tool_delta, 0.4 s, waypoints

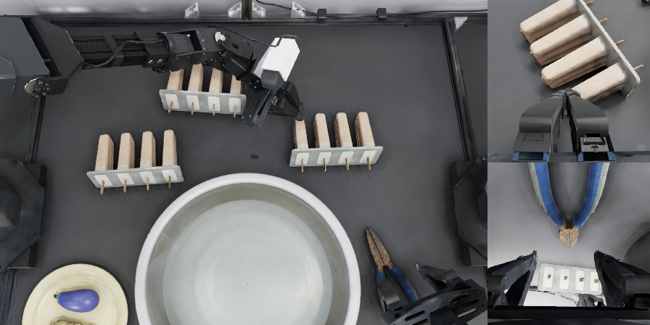R 249 729 35, -19 82 54, -94 0 -35, 62. L 97 742 331, 74 59 -32, -40 0 -92, 0. Camera 795, -1 95 30, 100 1 0

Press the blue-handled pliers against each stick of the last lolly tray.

R499503497499501501501 L499504502499498500500
